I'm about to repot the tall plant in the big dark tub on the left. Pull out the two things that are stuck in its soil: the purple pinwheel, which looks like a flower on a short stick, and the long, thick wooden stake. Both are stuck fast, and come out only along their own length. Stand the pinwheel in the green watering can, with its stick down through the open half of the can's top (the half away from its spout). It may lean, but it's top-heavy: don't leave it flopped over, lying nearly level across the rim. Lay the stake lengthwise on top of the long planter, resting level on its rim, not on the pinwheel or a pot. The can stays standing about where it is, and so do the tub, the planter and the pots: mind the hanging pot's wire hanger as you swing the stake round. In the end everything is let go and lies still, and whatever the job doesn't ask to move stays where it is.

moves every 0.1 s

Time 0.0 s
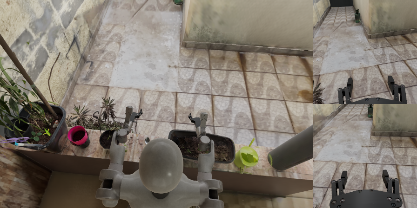C557 R580800423498527596600500502071e575797280 L472801435527526593596497473070e443797296

R510497493499503500500 L494486498501499501500
R520494487499505500500 L489472496502497501500
R524493484499506500500 L485466495503496501500
R517496488499505500500 L489477495502498501500
R517495488499505500500 L489476495502498501500
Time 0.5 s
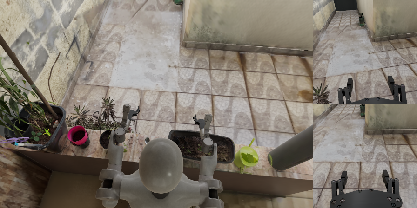C557 R589797417506529596600500494071e575797276 L467788433522523595597499477070e442797296

R521494485499506501500e507498489 L487471495502497501500
R524493484499506501500e508498488 L485466495503496502500
R517496488498504499500 L489475496502497501500e492498503
R517495488499505499500 L489474496502497501500e492498504
R521493485499506500500 L488470495502497502500
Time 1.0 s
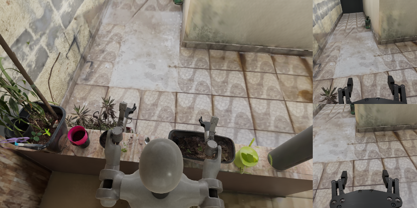C557 R599794410515531594599500484071e576796272 L461775431517521596598502483070e439796297

R524493483498506501500 L486464495503497502500
R517494488499504500500 L489474497503498501500
R517494489500505500500 L489474497503497501500
R521494486499506500500 L487470495502497501500
R523493484498507500500e505498492 L486463495503497502500
